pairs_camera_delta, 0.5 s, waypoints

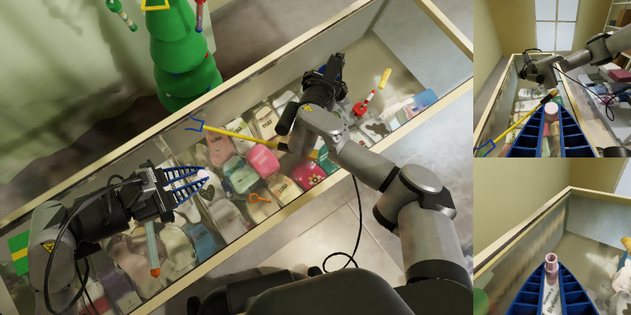R 276 -260 974, 40 -70 60, 90 42 -11, 17. L -71 36 660, 89 -34 30, 42 86 -30, 17. Camera 910, 0 -25 -97

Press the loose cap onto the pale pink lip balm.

R: position x=+0 y=+0 z=+0 rotation rx=+0.0 ry=+0.0 rz=+0.1 grip=-17 | L: position x=+38 y=-23 z=-23 rotation rx=+0.0 ry=-8.2 rz=+8.5 grip=-17
